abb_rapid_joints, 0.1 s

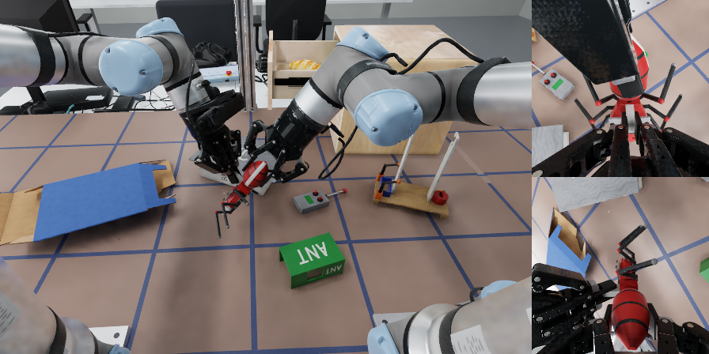R joints 102 -104 128 -123 -56 -315, 322 -17 231, 0 59 -81, -51 -70 -50, 45. L joints -103 -90 -112 -79 64 -246, 350 28 203, -26 -39 -88, -82 57 0, 11. Camera -168 -14 644, 76 -4 -65, -5 -100 -1
T_ROB_R: MoveAbsJ [101.9,-104.1,128.1,-122.6,-55.8,-314.5], vmax, fine, tool0;
T_ROB_R: g_MoveTo 44.9;
T_ROB_L: MoveAbsJ [-103.1,-90.5,-111.8,-79.3,63.9,-246.1], vmax, fine, tool0;
T_ROB_L: g_MoveTo 11.3;

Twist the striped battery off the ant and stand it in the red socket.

T_ROB_R: MoveAbsJ [101.2,-106.0,127.4,-119.7,-55.7,-314.9], vmax, fine, tool0;
T_ROB_R: g_MoveTo 5.3;
T_ROB_L: g_MoveTo 0.3;
